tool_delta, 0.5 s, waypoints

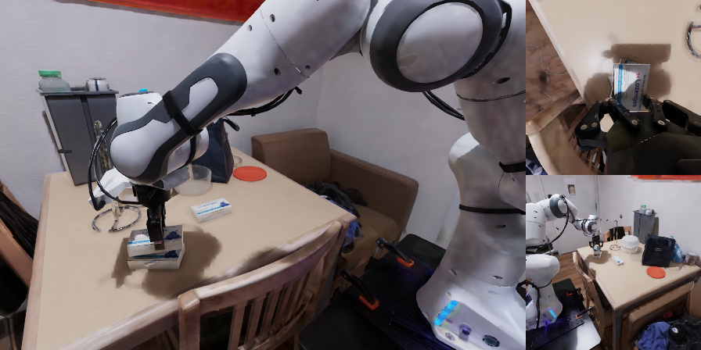R -231 411 489, 0 100 0, -30 0 95, 59. Camera 481, 2 42 91, 100 -6 0

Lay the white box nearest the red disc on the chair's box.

R500501510500500500489
